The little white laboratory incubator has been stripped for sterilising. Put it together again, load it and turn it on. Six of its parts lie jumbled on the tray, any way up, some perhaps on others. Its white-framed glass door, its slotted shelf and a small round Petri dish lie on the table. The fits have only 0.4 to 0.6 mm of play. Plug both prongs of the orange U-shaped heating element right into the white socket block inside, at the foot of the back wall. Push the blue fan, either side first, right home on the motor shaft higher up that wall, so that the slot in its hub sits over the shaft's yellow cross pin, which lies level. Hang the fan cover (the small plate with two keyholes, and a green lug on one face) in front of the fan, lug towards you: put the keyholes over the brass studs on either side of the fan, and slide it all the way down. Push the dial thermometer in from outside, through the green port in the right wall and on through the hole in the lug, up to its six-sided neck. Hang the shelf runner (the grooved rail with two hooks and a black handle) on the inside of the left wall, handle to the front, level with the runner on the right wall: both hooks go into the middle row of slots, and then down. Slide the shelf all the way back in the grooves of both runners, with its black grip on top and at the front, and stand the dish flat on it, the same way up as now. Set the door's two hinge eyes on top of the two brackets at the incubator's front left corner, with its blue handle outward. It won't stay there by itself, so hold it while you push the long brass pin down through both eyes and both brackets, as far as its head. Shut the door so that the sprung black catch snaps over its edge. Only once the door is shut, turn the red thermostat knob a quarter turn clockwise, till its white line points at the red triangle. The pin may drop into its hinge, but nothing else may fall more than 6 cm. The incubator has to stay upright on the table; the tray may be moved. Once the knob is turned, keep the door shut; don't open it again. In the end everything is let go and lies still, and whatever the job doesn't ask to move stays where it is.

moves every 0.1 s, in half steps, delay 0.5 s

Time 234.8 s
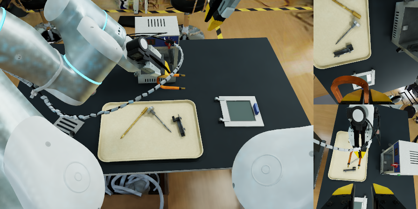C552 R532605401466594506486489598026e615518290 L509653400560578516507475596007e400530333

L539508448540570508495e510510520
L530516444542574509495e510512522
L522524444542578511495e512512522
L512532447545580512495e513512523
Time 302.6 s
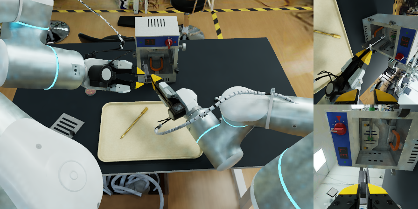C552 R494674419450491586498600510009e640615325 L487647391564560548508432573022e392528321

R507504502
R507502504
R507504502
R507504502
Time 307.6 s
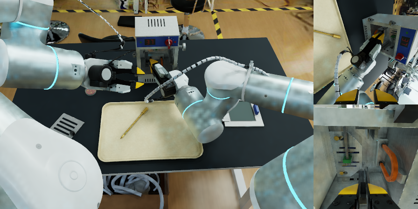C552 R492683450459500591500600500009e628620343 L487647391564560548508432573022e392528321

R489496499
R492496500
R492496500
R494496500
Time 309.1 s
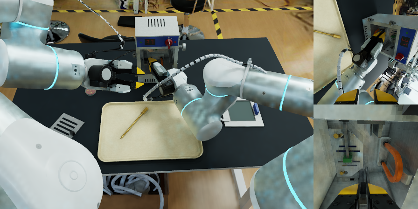C552 R490683452458500591500600500009e627620344 L487647391564560548508432573022e392528321

R497502497
R498502499
R498502499
R496502499
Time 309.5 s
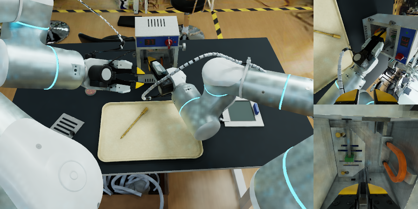C552 R490682452460500592500600500009e627620345 L487647391564560548508432573022e392528321

hold
hold
R498500501
hold
R498500499
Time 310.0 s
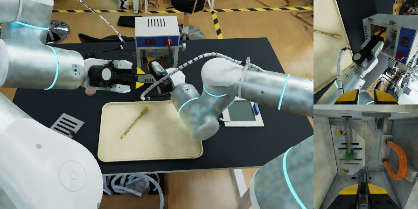C552 R489682452460500592500600500009e626620345 L487647391564560548508432573022e392528321

hold
R498498499
R498500501500496500492
R496500501
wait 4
R498500501
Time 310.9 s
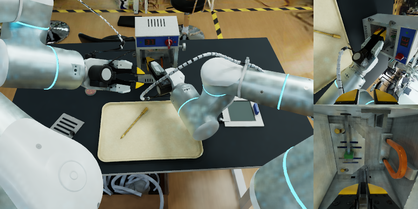C552 R488682452459500591500600500009e626620345 L487647391564560548508432573022e392528321

R496502501
R496500501
hold
hold
R498500501
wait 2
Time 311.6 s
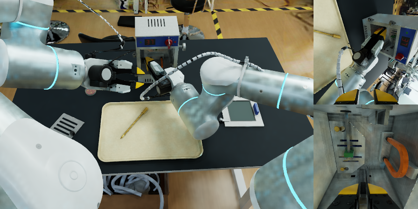C552 R487682452458500591500600500009e625620346 L487647391564560548508432573022e392528321

hold
hold
hold
R500502500
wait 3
R502502499
R502504499
R502506499
R502506499
R502504499
R502504499
R502504499
hold
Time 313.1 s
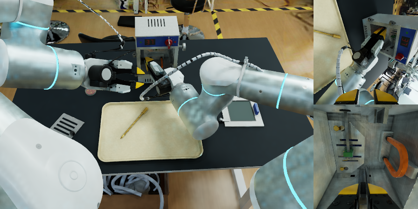C552 R487682452458500591500600500009e625620346 L487647391564560548508432573022e392528321

hold
hold
hold
R502504499
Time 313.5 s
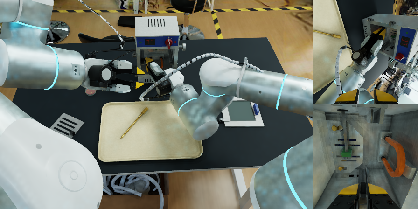C552 R487683452458500591500600500009e625620346 L487647391564560548508432573022e392528321

R502506499
R502506499
R502504499
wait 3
R502500499
R500500500
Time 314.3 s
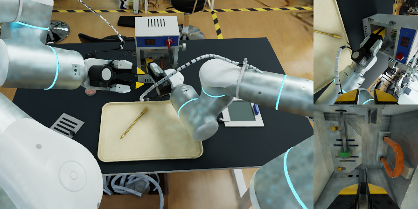C552 R487684452458500591500600500009e625621346 L487647391564560548508432573022e392528321

R500500500500500500524
R500500500500500500524
R501498502500500500518
R501496502
R501496502
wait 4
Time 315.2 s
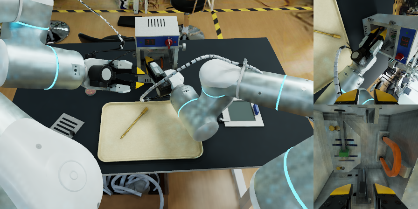C552 R487684452458500591500600500031e625621346 L487647391564560548508432573022e392528321

hold
hold
R508502475e514502484
R520502428e537506452
R523502411e544506442
R515506442e527504463
R506500484
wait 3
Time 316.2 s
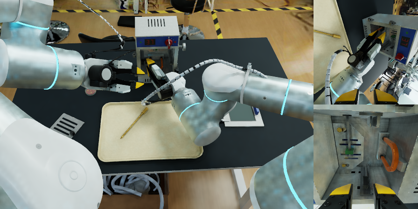C552 R489683444458500591500600501032e628621342 L487647391564560548508432573022e392528321

hold
L501500504e500500500
L505504509503496503500e499498496
L509508518508490508500e500496494
L511512518508486512500e499494490
L509516516508484514500e503492489
L497530518505480519500e504488486
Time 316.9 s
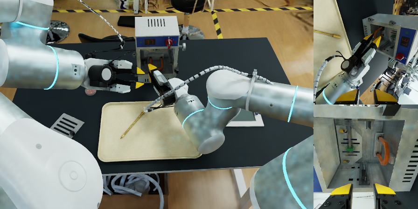C552 R491683440458500591500600500032e631621338 L487647391564560548508432573022e392528321

L499528511507484527500e503488482
L488536503504482530500e503488482
L475542492502480531500e503486481
L467542480499482534500e504486478
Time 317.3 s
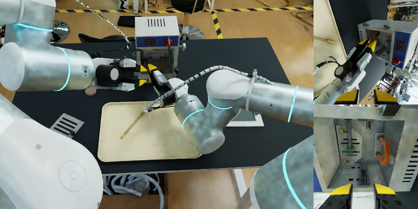C552 R491683440458500591500600500032e631621338 L488649396555561557507429570022e392527319

L462542467496484537500e504486478
L451544458492484538500e504486478
L446542447492486538500e505488480
L445538443491488534500e503488481
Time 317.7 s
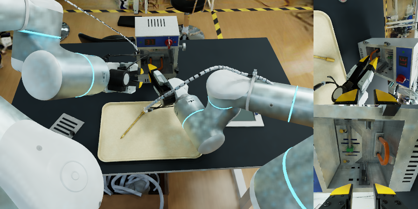C552 R491683440458500591500600500032e631621338 L484657400532567567511427568022e393525317

L450530439488492530500e503490482
L456524446489494526500e502492485
L466516460493496519500e503494489
L482508472495498512500e502496493
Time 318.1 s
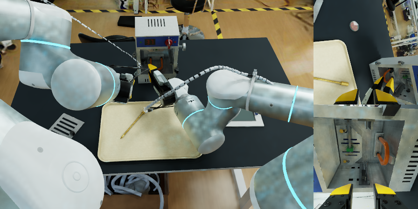C552 R491683440458500591500600500032e631621338 L473666396504575567521434572022e393523313

L492502488e501498498
hold
hold
hold
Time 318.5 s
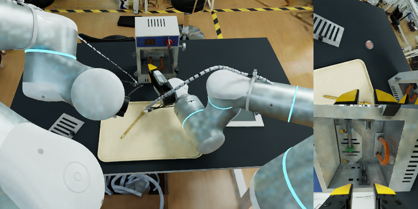C552 R491683440458500591500600500032e631621338 L463672386485578561528444578022e394521310

hold
L494508500499500502500e500502508
L482528501496498509500e505510532
L465554501491494521500e512522565
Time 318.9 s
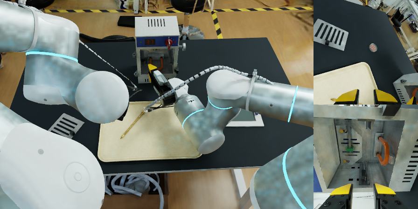C552 R491683440458500591500600500032e631621338 L461673383480578559530447580022e394521310

L454576500485494529500e521536598
L454590492481496534500e529550621
L446598484480494541500e539564634
L447598473479496545500e552578641
L455592465477500546500e561586637
L463580463479502543500e566590625
